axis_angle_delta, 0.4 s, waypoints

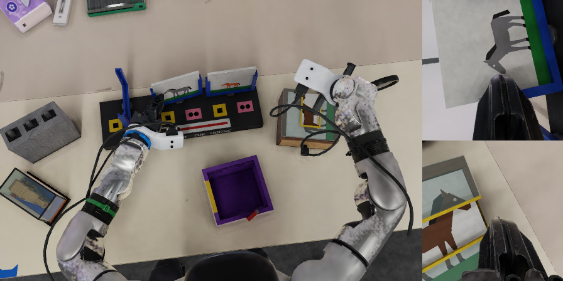R 414 -253 105, 49 14 -86, 78 -52 35, 0. L 427 90 93, 86 -43 -27, -24 13 -96, 0. Camera 70 17 958, 28 -3 -96, -11 -99 0

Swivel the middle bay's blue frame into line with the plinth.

right position: 0.0 0.0 0.0; rotation: 0.71 -0.01 -0.70 0.1
left position: 0.3 0.4 0.3; rotation: -0.08 -0.41 0.91 1.0
